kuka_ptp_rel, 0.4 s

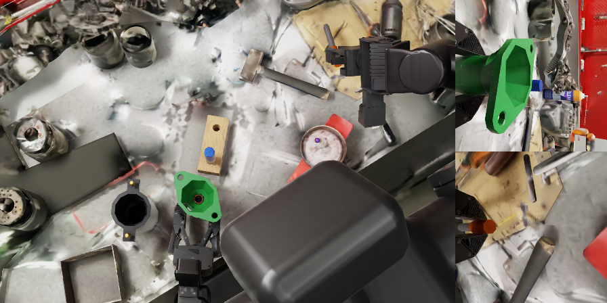R joints -8 -73 43 -108 75 -9 42, 398 -382 72, 51 -8 -86, 33 94 11, 18. L joints 30 20 -25 -84 0 -32 -2, 260 51 51, 81 -53 -26, -55 -84 0, 50. Camera 99 71 1203, 19 -11 -98, -49 -87 0

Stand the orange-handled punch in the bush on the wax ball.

R: PTP_REL {A1 0.12, A2 -0.24, A3 -2.90, A4 -6.28, A5 -13.40, A6 1.87, A7 7.14}
R: GRIP(0.0)
L: GRIP(7.0)
